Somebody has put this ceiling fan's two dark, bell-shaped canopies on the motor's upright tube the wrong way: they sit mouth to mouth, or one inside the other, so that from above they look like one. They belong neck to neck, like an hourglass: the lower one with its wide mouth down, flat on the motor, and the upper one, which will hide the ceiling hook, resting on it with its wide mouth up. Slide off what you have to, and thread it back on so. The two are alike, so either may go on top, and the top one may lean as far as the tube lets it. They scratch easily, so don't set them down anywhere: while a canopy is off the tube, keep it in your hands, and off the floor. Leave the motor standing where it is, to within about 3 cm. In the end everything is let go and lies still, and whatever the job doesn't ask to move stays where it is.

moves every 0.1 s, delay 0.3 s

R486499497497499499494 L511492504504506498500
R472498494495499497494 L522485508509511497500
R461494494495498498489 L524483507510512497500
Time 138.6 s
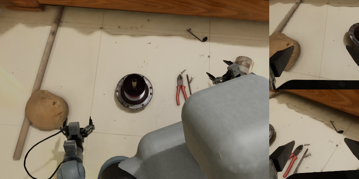C576 R591788353453557567582499558102e661696232 L434789291492560580600503508102e467702158

R459494493495497498492 L524485506509512496500
R461494494495498498489 L525484507509513496500
R461494494495498498493 L524484508510513497500
R460494494494498498489 L524484509510513497500
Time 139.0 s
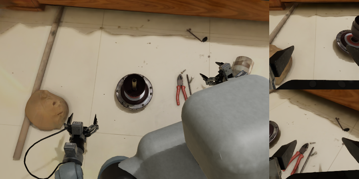C576 R579788350455565561581500559092e660699235 L444782295510548587599498490102e465701158

R460493494494498498492 L525484508510512496500
R460492495495498498489e493523525 L524483509510512496500
R460493494495498498493e493523530 L525484509510513496500
R461494493495497498490 L524483510510513497500
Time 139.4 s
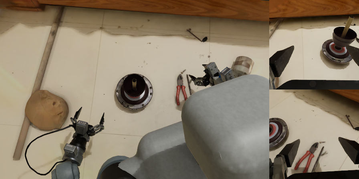C576 R565788347457572554579502561080e658708241 L455774298529533590596496471102e460702161

R460494493495497498492 L524484509510513497500
R461495494495497498489e507502581 L525483509511513496500
R462495494495496497492e499502582 L524483510510512496500
R462495494495497497489 L524483510510512496500
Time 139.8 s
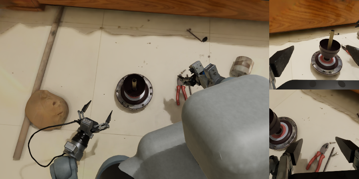C576 R550787344459578547579505561069e655715256 L466767302548517586588497452102e455707166

R462495495496497497493 L525482510511513496500
R462495495495497497489e472509561 L514491506520508516500
R463496495495497497492e468508558 L503499503530502535500e538529506
R463495497496497497489 L495489506528500528500e587556521
